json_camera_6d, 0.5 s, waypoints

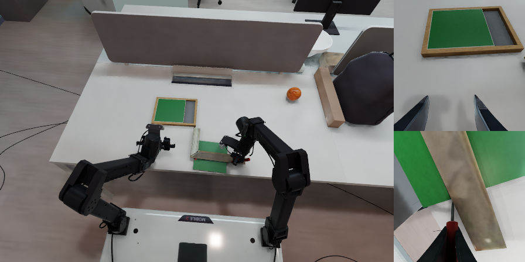R 176 139 962, -22 67 71, 48 -56 67, 14. L -177 32 996, 8 -40 91, 100 9 -4, 54. Camera 934, 1 -53 -85
{"right": {"position": [0.176, 0.139, 0.962], "rotation": [-0.846, -0.496, 0.197, 0.484, -0.558, 0.674], "gripper": 0.014}, "left": {"position": [-0.177, 0.032, 0.996], "rotation": [0.065, -0.911, -0.408, 0.995, 0.090, -0.042], "gripper": 0.054}}

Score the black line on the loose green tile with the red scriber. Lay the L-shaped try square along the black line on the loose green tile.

{"right": {"position": [0.192, 0.124, 0.931], "rotation": [-0.845, -0.503, 0.182, 0.482, -0.567, 0.668], "gripper": 0.000}, "left": {"position": [-0.177, 0.032, 0.996], "rotation": [0.065, -0.911, -0.408, 0.995, 0.090, -0.042], "gripper": 0.054}}
